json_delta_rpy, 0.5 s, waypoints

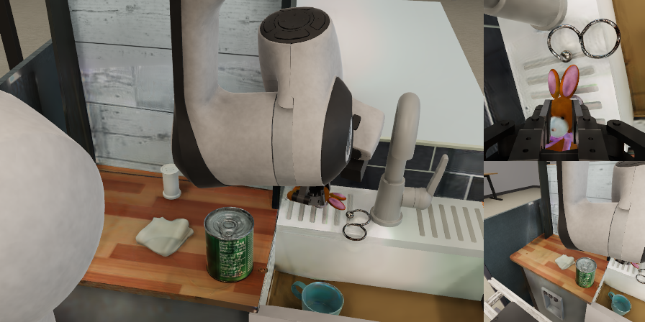R 457 -214 186, 42 -12 -90, -87 23 -43, 16. Camera -181 -221 639, 83 16 -54, 20 -98 0

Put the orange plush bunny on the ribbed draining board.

{"arm": {"position": {"x": 11.8, "y": 0.2, "z": -13.4}, "rotation": {"roll": 0.3, "pitch": -1.1, "yaw": -0.6}, "grip": 0.00}}
